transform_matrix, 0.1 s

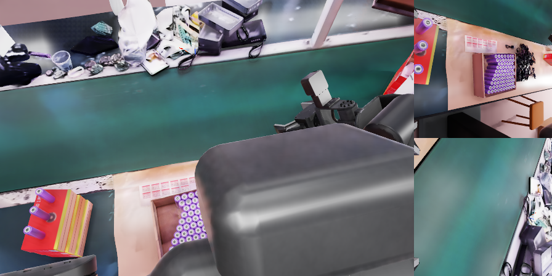R 433 -227 153, 61 36 -71, 51 -86 -1, 107. L 223 461 278, 0 -71 -71, -100 0 1, 107. Camera 16 78 852, 48 -9 -87, -18 -98 0
right matrix: 0.613 0.506 0.607 0.433 0.355 -0.862 0.361 -0.227 0.706 -0.005 -0.708 0.153; gripper: 0.107
left matrix: 0.003 -1.000 -0.004 0.223 -0.708 0.000 -0.707 0.461 0.707 0.005 -0.708 0.278; gripper: 0.107

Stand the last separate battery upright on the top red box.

done
